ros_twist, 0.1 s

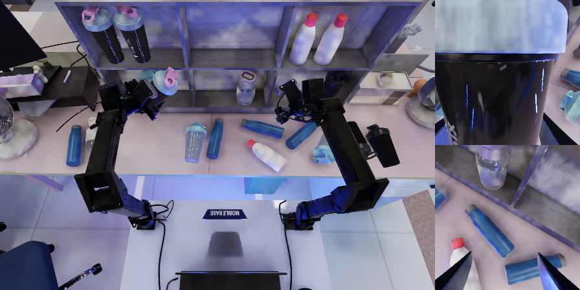R 380 -238 238, 60 18 -78, 48 -86 16, 73. L 424 266 266, 73 -59 -35, -69 -59 -42, 79. Camera -162 25 952, 47 1 -88, 0 -100 -1

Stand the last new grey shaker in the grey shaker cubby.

right_twist: {linear: {x: -0.080, y: 0.033, z: -0.097}, angular: {x: -0.24, y: 0.53, z: 0.23}}
right_gripper: {position: 0.073}
left_twist: {linear: {x: 0.011, y: -0.032, z: 0.099}, angular: {x: -0.56, y: -0.22, z: 0.42}}
left_gripper: {position: 0.038}
